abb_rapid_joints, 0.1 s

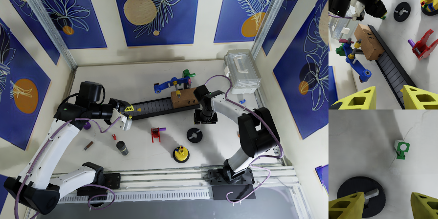R joints 22 89 56 -50 3 23, 264 -211 64, 11 -1 -99, -3 -100 1, 47. L joints -22 59 65 -56 33 97, 209 124 279, 30 -71 -64, -63 35 -69, 25. Camera -196 -23 941, 53 1 -85, -3 -100 -3
T_ROB_R: MoveAbsJ [21.7,88.9,55.6,-49.8,2.6,23.2], vmax, fine, tool0;
T_ROB_R: g_MoveTo 47.2;
T_ROB_L: MoveAbsJ [-21.8,58.7,65.2,-55.7,32.9,96.9], vmax, fine, tool0;
T_ROB_L: g_MoveTo 25.2;

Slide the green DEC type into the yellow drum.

T_ROB_R: MoveAbsJ [20.5,86.3,57.6,-49.6,5.9,27.3], vmax, fine, tool0;
T_ROB_R: g_MoveTo 46.5;
T_ROB_L: g_MoveTo 24.5;
